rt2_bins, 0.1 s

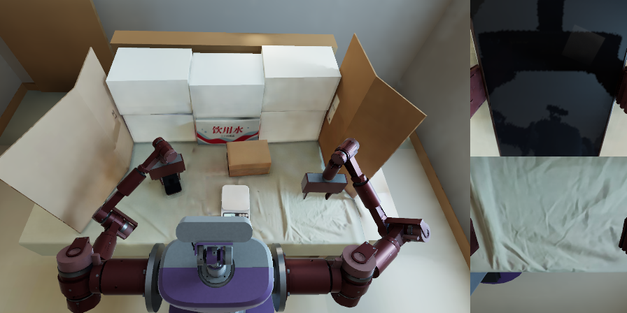R 380 -413 146, -2 1 -100, -1 -100 -1, 92. L 521 257 37, -1 0 -100, 35 -94 -1, 78. Camera -154 -27 1245, 56 -3 -83, -1 -100 3

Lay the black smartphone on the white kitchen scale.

0 128 128 128 128 128 128 0 122 88 130 125 128 117 57
